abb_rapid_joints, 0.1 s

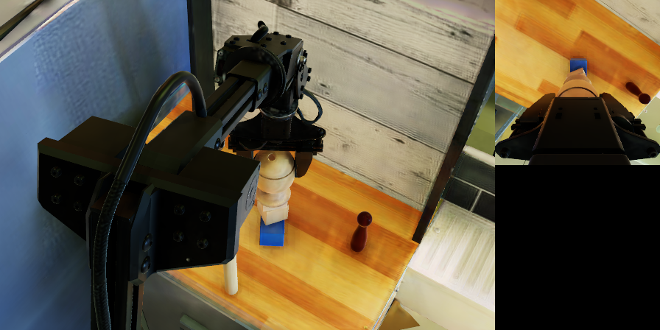R joints 16 22 2 2 62 -18, 359 106 132, 3 2 -100, 54 -84 0, 49. Camera 3 -112 667, 50 35 -79, 58 -82 0
MoveAbsJ [16.3,22.0,2.2,1.6,61.8,-17.6], vmax, fine, tool0;
g_MoveTo 49.1;

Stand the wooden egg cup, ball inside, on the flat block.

MoveAbsJ [16.3,21.6,2.2,1.8,61.8,-17.7], vmax, fine, tool0;
g_MoveTo 6.9;
